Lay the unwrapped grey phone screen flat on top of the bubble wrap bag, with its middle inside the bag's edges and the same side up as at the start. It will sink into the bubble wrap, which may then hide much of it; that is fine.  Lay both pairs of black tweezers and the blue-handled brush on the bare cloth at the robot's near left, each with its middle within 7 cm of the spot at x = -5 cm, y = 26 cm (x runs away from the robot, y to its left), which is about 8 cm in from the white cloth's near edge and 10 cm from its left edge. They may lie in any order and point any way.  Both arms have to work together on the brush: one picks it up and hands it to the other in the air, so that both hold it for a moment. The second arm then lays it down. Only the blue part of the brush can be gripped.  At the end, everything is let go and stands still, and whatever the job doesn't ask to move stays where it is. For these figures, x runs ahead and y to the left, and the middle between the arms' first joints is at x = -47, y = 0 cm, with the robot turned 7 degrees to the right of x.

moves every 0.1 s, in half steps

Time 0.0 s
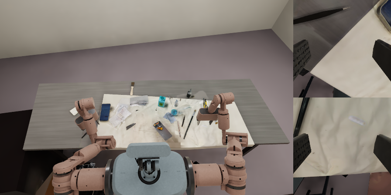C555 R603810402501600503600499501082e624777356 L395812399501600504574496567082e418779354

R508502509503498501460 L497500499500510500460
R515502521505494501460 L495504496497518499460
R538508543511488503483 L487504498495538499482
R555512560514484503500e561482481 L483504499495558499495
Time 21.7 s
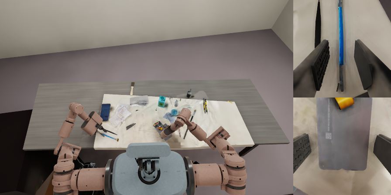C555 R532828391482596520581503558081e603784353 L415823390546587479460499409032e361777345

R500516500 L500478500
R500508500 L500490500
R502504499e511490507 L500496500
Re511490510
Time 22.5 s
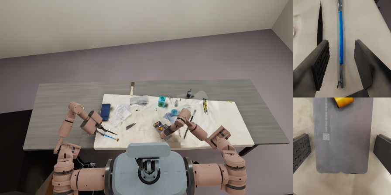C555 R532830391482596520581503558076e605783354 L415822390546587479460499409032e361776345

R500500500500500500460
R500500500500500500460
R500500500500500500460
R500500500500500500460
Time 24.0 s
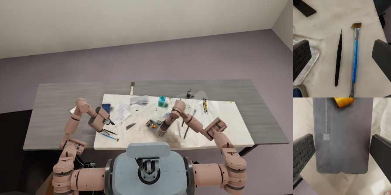C555 R519818394478597513556502583071e595771365 L432811394542589485471498404081e372774354

R382472530502434499490 L624458527505486509500
R392480526502444499490 L628458525505486509500e615486550
R406484522500452500490 L628458525505486509500e621478546
R434490514500468500490 L622462524504488507500
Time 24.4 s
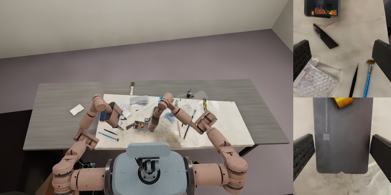C555 R499815400475597504519501598071e580760370 L457803400537592493483499402081e392770363

R458492507500482500490 L612470523502490508500
R480496503500490500490 L585482516501492506500
R494498501 L563490511502496503500
L532500506
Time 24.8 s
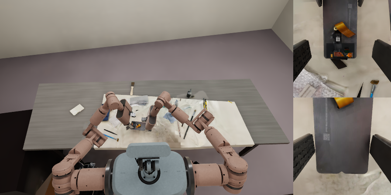C555 R495814400475597502513501599071e576757370 L472800403534594495488499401081e405765368

L513504502
L504502500e487492506
Le486492504
hold
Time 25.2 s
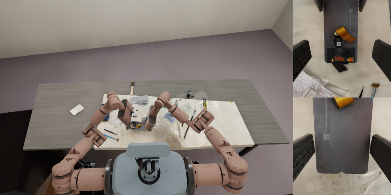C555 R495814400475597502513501599071e576757370 L474800403535594495487500401081e405764369

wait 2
L500506500
L500514500
L503528501
L505540501
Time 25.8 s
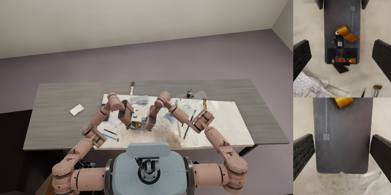C555 R495814400475597502513501599071e576757370 L474802403534594496488500401081e405765368

L506550499e488516491
L506554499e487516489
L502544499
L503532498
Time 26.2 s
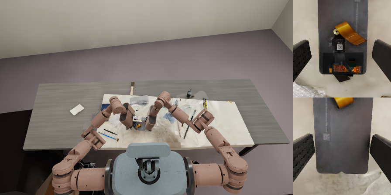C555 R495814400475597502513501599071e576757370 L476812403534594496488500401081e403769366

L502518499
L502510499
L500506500
L500502500
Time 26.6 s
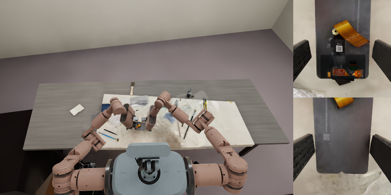C555 R495814400475597502513501599071e576757370 L476814403534594496488500401081e403770365

Le496494505
hold
hold
hold
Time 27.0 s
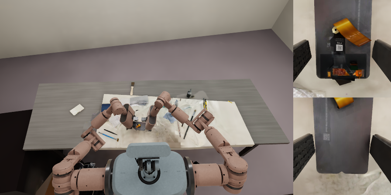C555 R495814400475597502513501599071e576757370 L475815403534594496488500401081e402770365

hold
L500500500500500500460
L500500500500500500460
L501500502500500500460
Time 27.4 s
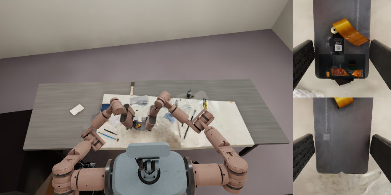C555 R495814400475597502513501599071e576757370 L475815403534594496487500401071e402770365

L500500500500500500460
L500500500500500500460
hold
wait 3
R500500500500500500514
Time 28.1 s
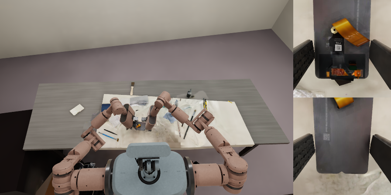C555 R495814400475597502513501599072e576757370 L475815403534594495487500401071e402770365

R500500500500500500512
R500500500500500500508
hold
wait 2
R509494499 L489500502
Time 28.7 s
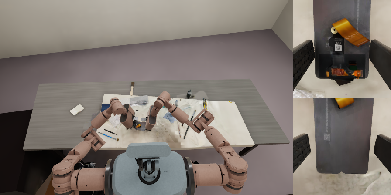C555 R495814400474597502512501599082e577757370 L475815403534594495488500401071e401770365

R518486499 L480500503
R543478497501510502500 L450502514498488501490
R567474499501522502500 L428502525500476500490
R594484504501544502500 L401504541501454502490
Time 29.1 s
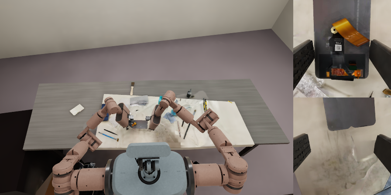C555 R502810400474596505520500598082e583758371 L467815406535594498496500400071e396771364

R607492507499564503500 L387506553501436502490
R618504510498578501500 L382512560500426500490
R624510511497586499500 L383518562500422500490
R624514516493588492500 L405530551500434500490
